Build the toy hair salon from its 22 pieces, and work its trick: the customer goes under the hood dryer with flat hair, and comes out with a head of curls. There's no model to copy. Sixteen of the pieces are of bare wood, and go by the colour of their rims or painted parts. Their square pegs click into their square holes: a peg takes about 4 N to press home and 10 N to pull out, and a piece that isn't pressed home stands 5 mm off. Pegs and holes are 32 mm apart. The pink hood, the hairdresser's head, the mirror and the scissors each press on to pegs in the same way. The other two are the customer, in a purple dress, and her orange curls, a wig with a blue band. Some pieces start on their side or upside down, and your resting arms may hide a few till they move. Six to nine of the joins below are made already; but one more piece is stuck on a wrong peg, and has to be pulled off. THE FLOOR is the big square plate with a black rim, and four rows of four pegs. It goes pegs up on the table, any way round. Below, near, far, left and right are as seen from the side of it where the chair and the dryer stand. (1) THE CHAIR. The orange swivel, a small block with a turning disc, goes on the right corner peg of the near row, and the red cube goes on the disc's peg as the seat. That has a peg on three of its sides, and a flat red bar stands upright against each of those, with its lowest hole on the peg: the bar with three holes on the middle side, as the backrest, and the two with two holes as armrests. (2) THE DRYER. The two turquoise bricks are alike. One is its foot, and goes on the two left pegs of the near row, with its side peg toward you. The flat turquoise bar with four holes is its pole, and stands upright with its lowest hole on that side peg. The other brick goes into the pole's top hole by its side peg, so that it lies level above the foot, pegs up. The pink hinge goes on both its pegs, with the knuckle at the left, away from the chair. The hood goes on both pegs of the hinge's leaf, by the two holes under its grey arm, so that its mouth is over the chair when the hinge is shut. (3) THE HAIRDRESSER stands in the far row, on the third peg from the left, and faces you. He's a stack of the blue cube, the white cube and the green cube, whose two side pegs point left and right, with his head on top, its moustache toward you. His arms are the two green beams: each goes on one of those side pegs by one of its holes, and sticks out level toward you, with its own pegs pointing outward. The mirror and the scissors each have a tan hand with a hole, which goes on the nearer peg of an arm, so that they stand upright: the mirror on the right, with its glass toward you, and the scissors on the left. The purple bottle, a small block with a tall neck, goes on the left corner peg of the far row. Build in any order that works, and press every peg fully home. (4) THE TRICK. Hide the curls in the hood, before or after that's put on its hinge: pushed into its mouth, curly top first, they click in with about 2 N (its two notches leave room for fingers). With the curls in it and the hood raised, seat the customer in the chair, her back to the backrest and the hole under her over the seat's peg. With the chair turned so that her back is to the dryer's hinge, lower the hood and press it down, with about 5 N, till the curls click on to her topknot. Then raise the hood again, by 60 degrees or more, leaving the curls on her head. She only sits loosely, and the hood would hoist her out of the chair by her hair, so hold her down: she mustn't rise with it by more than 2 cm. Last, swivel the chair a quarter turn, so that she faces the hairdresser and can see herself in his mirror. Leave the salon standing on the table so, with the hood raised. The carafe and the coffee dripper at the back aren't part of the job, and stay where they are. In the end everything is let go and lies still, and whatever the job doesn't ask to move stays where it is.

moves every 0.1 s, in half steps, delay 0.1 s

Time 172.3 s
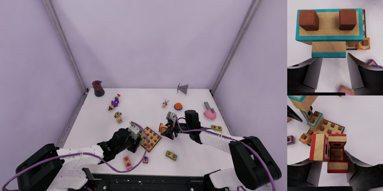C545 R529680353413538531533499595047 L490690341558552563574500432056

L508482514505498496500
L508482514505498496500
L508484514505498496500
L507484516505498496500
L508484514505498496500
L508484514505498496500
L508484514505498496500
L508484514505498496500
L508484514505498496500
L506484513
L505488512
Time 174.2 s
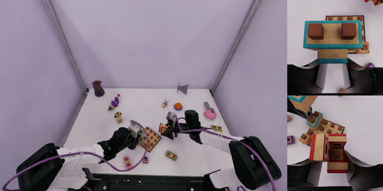C545 R529680353413538531533499595047 L492688343558549565574500433031

L499500502500500500470
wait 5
L499500502500490500490
L499498506500482500490
L501498510501466498490
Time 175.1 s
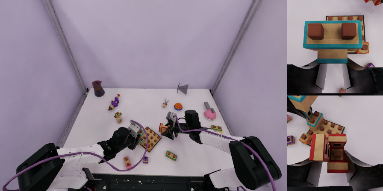C545 R529680353413538531533499595047 L492688343558549565575499433031

L498500515500450500490
L495500520500438500490
L492498523500432500490
L487500527500428500490
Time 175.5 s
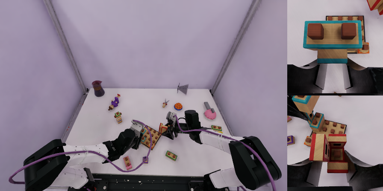C545 R529680353413538531533499595047 L495688344547549573585499447031

L484500528500426500490
L479500529502428501490
L476502525501430503490
L472502521501438505490
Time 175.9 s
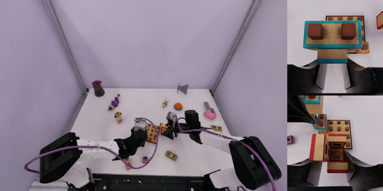C545 R529680353413538531533499595047 L498688348526550583596497472031

L470502515501444505490
L466504511502452508490
L466504506504458509490
L465504501503470511490
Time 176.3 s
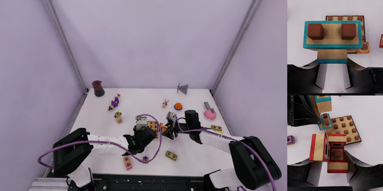C545 R529680353413538531533499595047 L500687352508550586600494494031

L464504495504480514490
L463504492504486514490
L466504492504488514490
L468504491504490514490
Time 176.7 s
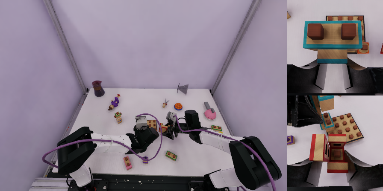C545 R529680353413538531533499595047 L499688353502550586600494501031

L470504492502492513490
L470504492501492514490
L473504491501492514490
L473504491503494515490
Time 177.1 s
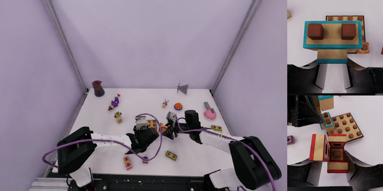C545 R529680353413538531533499595047 L499688353501550587600494502031

L473504491504494514490
L473504491504494514490
L473504491504494514490
L472504493504494514490
L473504491504494514490
L473504491504494514490
L473504491504494514490
L472504493504494514490
L473504491504494514490
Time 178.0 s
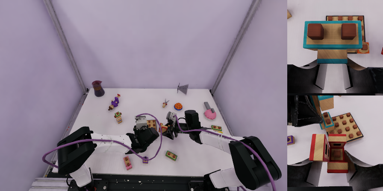C545 R529680353413538531533499595047 L499688353501550586600494502031

L473504494502494513490
L475504495503494511490
L476504493503494511490
L479504493503494511490
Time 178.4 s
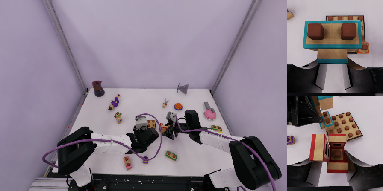C545 R529680353413538531533499595047 L498688353500550586600495503031

L478504494503494511490
L478502494504494509490
L480502495502496508490
L480502495502496508490
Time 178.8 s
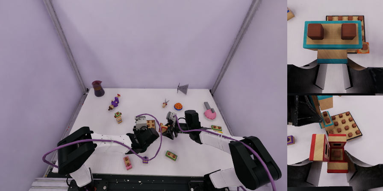C545 R529680353413538531533499595047 L498688353499550587600496503031

R487500502499490497490 L480502495502496508490
R475500504500478496490 L481502493502496508490
R455498506500466496490 L481502493502496508490
R441486510501456498490 L481502493502496508490
R447482500502460501490 L481502493502496508490
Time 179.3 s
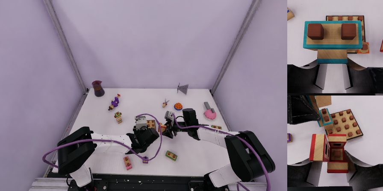C545 R528683355413542525527499596047 L498688353499550587600496503031

R447482488501460503490 L481502493502496508490
R453486482500462504490 L482502494502496508490
R454486483499466506490 L484502495503496506490
R458490485499470506490 L488500497
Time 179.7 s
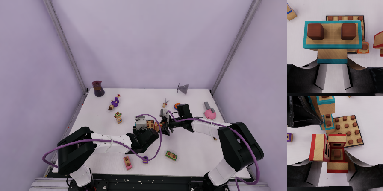C545 R522682357411543512513498599047 L496688352497550587600498504031

R464492482498474508490 L493500500
R464492482498478508490 L496498500
R465492485498480508490 L496498500
R467492486500482507490 L496498500
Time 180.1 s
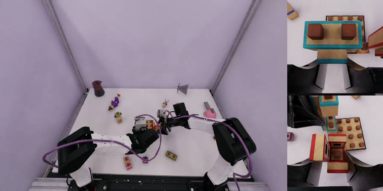C545 R519684357410544505505499600047 L495688352496550587600499505031

R470492488500486507490 L496498500
R472492489500488507490 L496498500
R474488490501488510490 L496498500
R477486492502490508490 L496498500
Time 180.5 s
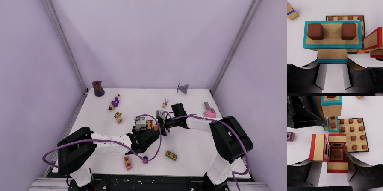C545 R517686356410544502503500600047 L495688352496550587600499505031

R479482493502490508490 L496498500
R479480493502490508490 L496498500
R479480493502490508490
R479480493502490508490
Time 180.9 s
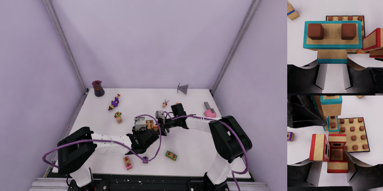C545 R517687356410544502503500600047 L495688352496549587600499506031

R479480493502490508490
R479480493502490508490
R481482493502492508490
R486484496503494506490
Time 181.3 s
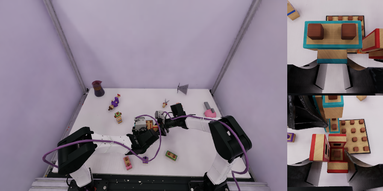C545 R516686355410543500500500600047 L495688352495549587600499506031

R494492499
R497494501
R499494502
R499496502
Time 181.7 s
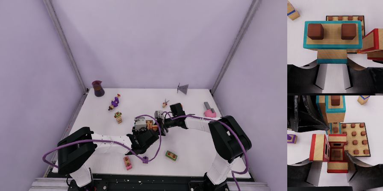C545 R515685355409541499499500600047 L495688352495549587600499506031

R499496502
R499496502
R499496502
R499496502
R499496502
R499496502
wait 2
R494500499499498502490
R488500497501496503490
R483502497500494504490
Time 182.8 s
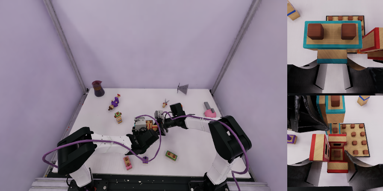C545 R514684355408540499498499600047 L495688352495549587600500506031

R479506497500494504490
R483506497500494504490
R489506498
R495504501
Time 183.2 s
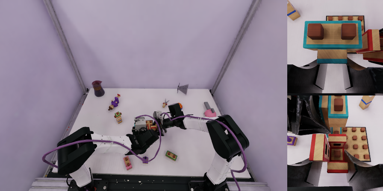C545 R512685354408538496495498600047 L495688352495549587600500506031

R497504501
R499506502
R499506502
R500506500
